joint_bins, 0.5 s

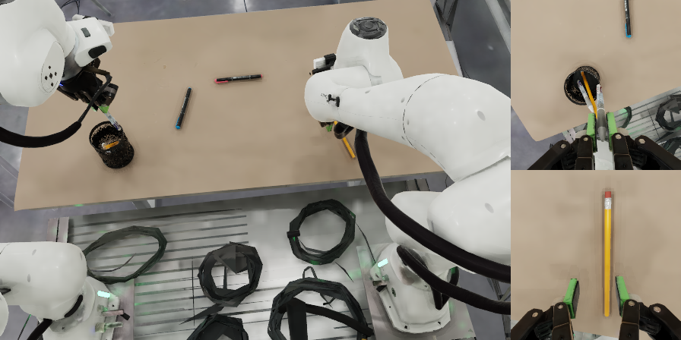R joints -13 -28 36 -159 24 137 -11, 347 -276 49, 3 1 -100, 27 -96 -1, 40. L joints -5 -45 -16 -145 -12 109 6, 328 258 246, 12 -4 -99, -35 -94 0, 10. Camera -238 -21 1001, 45 -3 -89, -11 -99 -2

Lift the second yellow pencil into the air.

123 131 128 128 124 126 131 127 129 121 128 124 133 128 129 0
